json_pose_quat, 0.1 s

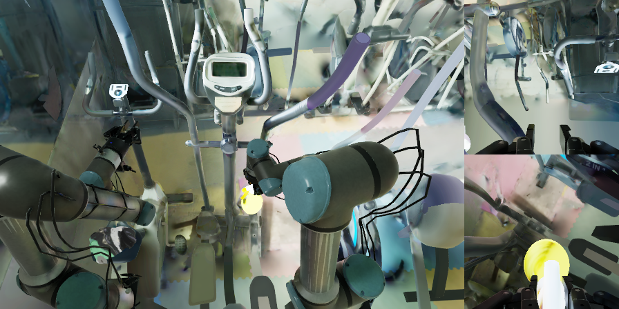R 410 -137 966, 0 0 -100, -89 -45 1, 33. L 571 319 1248, 96 -22 -20, 22 97 0, 34. Camera -132 -24 2043, 56 -2 -83, -6 -100 -1
{"right": {"position": [0.410, -0.137, 0.966], "rotation": [0.003, 0.851, -0.525, -0.001], "gripper": 0.033}, "left": {"position": [0.571, 0.319, 1.248], "rotation": [0.629, 0.087, 0.769, -0.071], "gripper": 0.034}}

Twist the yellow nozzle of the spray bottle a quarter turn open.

{"right": {"position": [0.412, -0.137, 0.967], "rotation": [0.001, 0.852, -0.524, 0.001], "gripper": 0.000}, "left": {"gripper": 0.033}}
